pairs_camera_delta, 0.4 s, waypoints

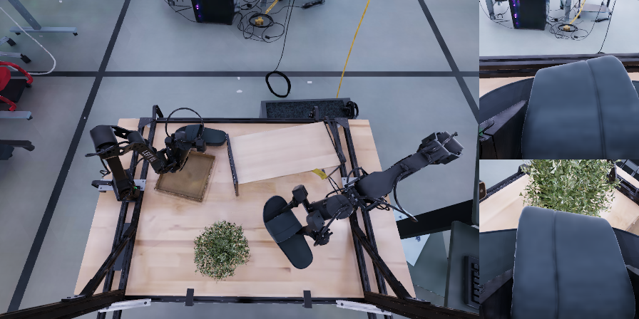R 151 189 699, -78 42 46, -46 -89 1, 66. L -218 -110 1023, 17 -67 72, 98 10 -15, 65. Camera 931, -1 -41 -91

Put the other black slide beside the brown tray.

R: position x=+0 y=+0 z=+0 rotation rx=+0.0 ry=+0.2 rz=+0.3 grip=-38 | L: rotation rx=-0.5 ry=-0.1 rz=+0.4 grip=+14
